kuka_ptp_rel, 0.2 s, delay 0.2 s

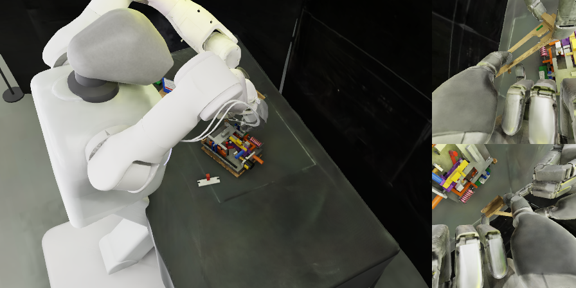R joints 145 -8 -63 108 32 -27 -25, 451 -41 215, -1 54 -84, -52 72 46, 44, tips -53 -69 200, -50 -124 200, -27 -77 97, -8 -80 92, 11 -86 81. L joints 130 -17 -52 93 86 -42 -25, 499 21 215, 37 -75 -55, -37 42 -83, 16, tips -45 80 193, -46 104 192, -27 78 98, -5 79 94, 13 85 84. Camera -59 -776 1223, 29 53 -80, 89 -46 1

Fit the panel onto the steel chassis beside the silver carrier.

R: GRIP(0.0)
L: PTP_REL {A1 0.86, A2 1.25, A3 -1.71, A4 -0.15, A5 1.58, A6 1.60, A7 -0.06}
L: GRIP(2.6)
L: SET_thumb({thumb_x 0.8, thumb_y 1.5, thumb_z -0.8})
L: SET_index({index_x 0.9, index_y -2.9, index_z -1.6})
